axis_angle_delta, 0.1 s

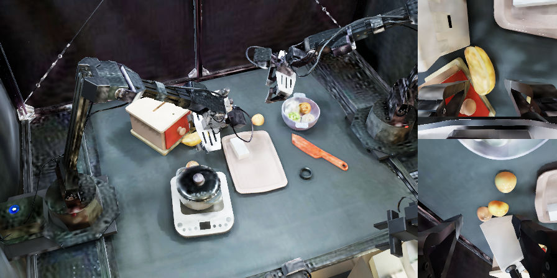R 183 -147 120, 32 34 -89, -89 43 -15, 61. L 137 104 35, 39 14 -91, -92 0 -39, 52. Camera -664 328 965, 63 -21 -75, -31 -95 0

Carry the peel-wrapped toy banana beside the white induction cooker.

right position: 0.0 0.0 0.0
left position: 0.7 0.0 0.2; rotation: -0.86 -0.51 -0.08 0.9; gripper: 5.2
